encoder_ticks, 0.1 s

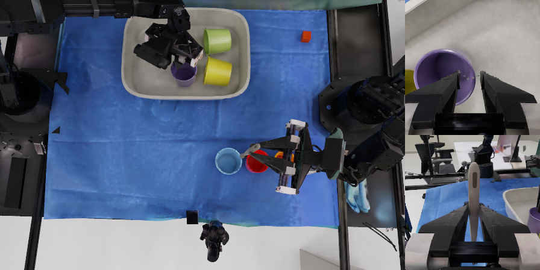R joints 56 -7 52 75 -72 -43, -159 -138 244, 18 98 -2, 98 -18 1, 10. L joints 21 24 1 -13 74 145, 111 59 76, -24 9 -97, 48 88 -4, 23. Camera -270 -28 896, 21 0 -98, 2 -100 0
2682,1972,2643,2901,1231,1564,10,2291,2318,2065,1902,2891,3698,23

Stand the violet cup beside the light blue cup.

2682,1972,2643,2901,1231,1564,0,2289,2337,2062,1902,2892,3704,23
